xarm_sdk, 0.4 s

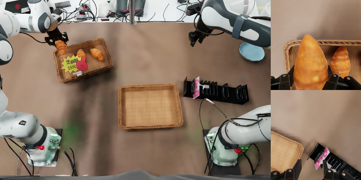R 431 -339 380, 0 0 -100, 46 -89 0, 45. L 614 504 143, 0 1 -100, 35 -94 -1, 63. Camera -180 -18 1075, 43 0 -90, 0 -100 0
right.set_servo_cartesian([430.5, -339.4, 380.4, -179.8, 0.1, 27.1])
right.set_gripper_position(434)
left.set_servo_cartesian([614.3, 503.5, 143.0, -179.7, 0.0, 20.6])
left.set_gripper_position(605)

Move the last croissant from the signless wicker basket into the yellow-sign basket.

right.set_servo_cartesian([430.6, -339.4, 380.3, -179.8, 0.2, 27.1])
right.set_gripper_position(437)
left.set_servo_cartesian([611.4, 509.5, 141.9, -180.2, -0.3, 21.1])
left.set_gripper_position(220)
